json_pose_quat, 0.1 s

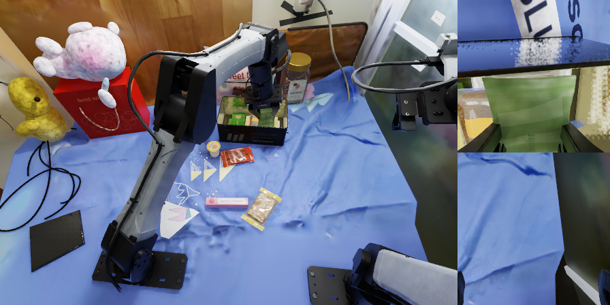R 236 -310 237, 38 -13 -92, -6 -99 11, 97. L 437 -40 58, 5 -17 -98, -5 -98 17, 40. Camera -76 -2 542, 60 10 -79, 10 -99 -5
{"right": {"position": [0.236, -0.310, 0.237], "rotation": [0.060, 0.978, -0.018, 0.196], "gripper": 0.097}, "left": {"position": [0.437, -0.040, 0.058], "rotation": [0.086, 0.996, -0.024, 0.027], "gripper": 0.040}}

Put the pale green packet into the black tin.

{"right": {"position": [0.237, -0.310, 0.238], "gripper": 0.098}, "left": {"position": [0.440, -0.039, 0.059], "rotation": [0.082, 0.996, -0.020, 0.033], "gripper": 0.000}}
